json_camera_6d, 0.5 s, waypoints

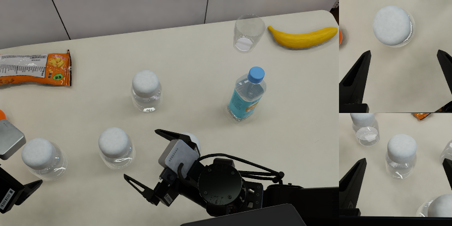R -42 78 535, -81 -34 48, 54 -76 36, 98. L -271 101 528, 15 -4 99, 81 58 -10, 85. Camera 664, 0 -45 -89
{"right": {"position": [-0.042, 0.078, 0.535], "rotation": [-0.244, -0.547, -0.801, 0.539, -0.763, 0.357], "gripper": 0.098}, "left": {"position": [-0.271, 0.101, 0.528], "rotation": [0.571, -0.812, -0.123, 0.807, 0.582, -0.099], "gripper": 0.085}}

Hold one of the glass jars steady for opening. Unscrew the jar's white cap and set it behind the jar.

{"right": {"position": [-0.200, 0.097, 0.546], "rotation": [-0.166, -0.527, -0.833, 0.481, -0.781, 0.399], "gripper": 0.098}, "left": {"position": [-0.271, 0.061, 0.556], "rotation": [0.793, -0.606, 0.058, 0.581, 0.724, -0.373], "gripper": 0.084}}
